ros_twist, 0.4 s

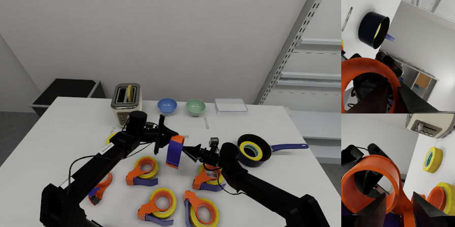R 320 -16 183, 33 94 -1, 29 -11 -95, 31. L 347 21 244, 23 -94 -27, 44 -15 89, 12. Camera -65 38 802, 70 2 -72, 4 -100 2

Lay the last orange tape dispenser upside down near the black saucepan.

right_twist: {linear: {x: 0.009, y: 0.024, z: -0.001}, angular: {x: 0.00, y: 0.00, z: 0.00}}
right_gripper: {position: 0.032}
left_twist: {linear: {x: 0.000, y: 0.000, z: 0.000}, angular: {x: 0.00, y: 0.00, z: 0.00}}
left_gripper: {position: 0.000}
